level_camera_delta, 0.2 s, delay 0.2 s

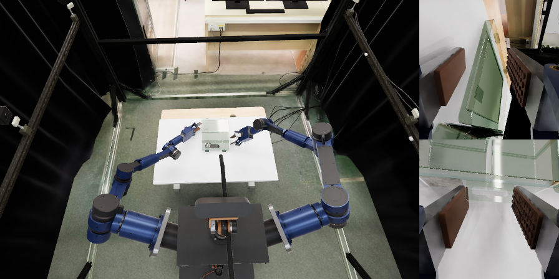R 153 1337 748, -55 83 13, -2 -17 99, 40. L -79 1334 865, 57 39 72, 25 -92 30, 38. Camera 1370, 0 87 49, 100 0 0

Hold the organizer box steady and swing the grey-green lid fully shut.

R500500500500500500460 L503502500500500500501
